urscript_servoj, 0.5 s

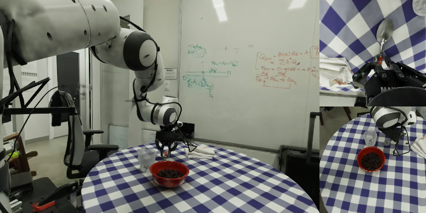R joints 1 66 15 -75 -10 148 -23, 741 184 14, 12 16 -98, -61 79 5, 32. Camera 19 -385 374, 76 65 -9, 65 -76 2
servoj([0.0138, 1.1504, 0.2559, -1.3037, -0.1694, 2.5856, -0.4067])
rq_move(161)

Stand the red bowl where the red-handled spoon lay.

servoj([-0.0711, 0.8977, 0.3049, -1.5176, -0.1228, 2.5357, -0.3960])
rq_move(138)
